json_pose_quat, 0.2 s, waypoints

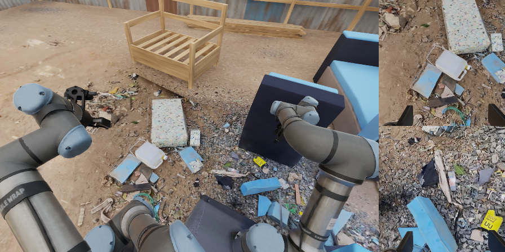R 581 -593 447, -9 33 -94, 90 -38 -23, 88. L 374 353 789, 49 -1 -87, -3 -100 0, 88. Camera -112 3 1326, 67 -4 -74, -3 -100 3
{"right": {"position": [0.581, -0.593, 0.447], "rotation": [0.168, -0.830, -0.529, -0.051], "gripper": 0.088}, "left": {"position": [0.374, 0.353, 0.789], "rotation": [0.004, 0.967, -0.012, 0.255], "gripper": 0.088}}

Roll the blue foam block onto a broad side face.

{"right": {"position": [0.563, -0.655, 0.342], "rotation": [0.223, -0.770, -0.590, -0.096]}}
